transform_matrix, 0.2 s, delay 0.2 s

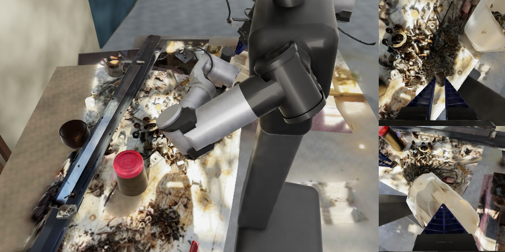R 141 -382 202, 45 37 -81, 42 -89 -18, 0. L 207 -48 148, 16 -30 -94, -83 -56 4, 24. Camera 90 789 985, 14 -67 -73, -98 -21 0
right matrix: 0.785 0.421 0.455 0.141 0.261 -0.890 0.374 -0.382 0.562 -0.175 -0.808 0.202; gripper: 0.000
left matrix: 0.542 -0.825 0.157 0.207 -0.771 -0.563 -0.297 -0.048 0.333 0.039 -0.942 0.148; gripper: 0.024

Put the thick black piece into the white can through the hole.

right matrix: 0.788 0.416 0.453 0.140 0.256 -0.892 0.374 -0.382 0.560 -0.178 -0.809 0.200
left matrix: 0.153 -0.986 0.066 0.174 -0.822 -0.164 -0.545 -0.116 0.549 0.029 -0.836 0.182; gripper: 0.018
